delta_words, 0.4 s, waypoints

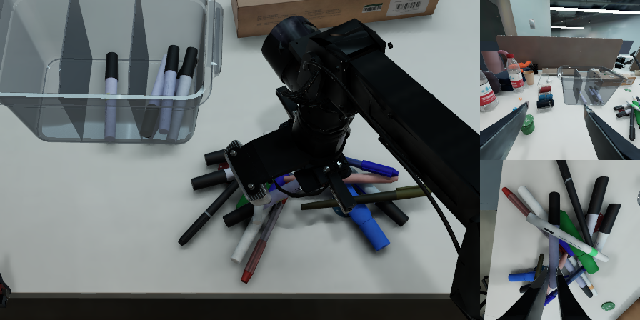R 92 789 363, -6 100 -5, -42 2 91, 14. L -294 669 256, 3 1 100, 100 0 -3, 88. Camera 847, 1 90 44, 100 -2 0

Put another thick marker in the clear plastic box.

R right 39 up 23 away 18 tipaway 3 tipright 5 close 14 L right 0
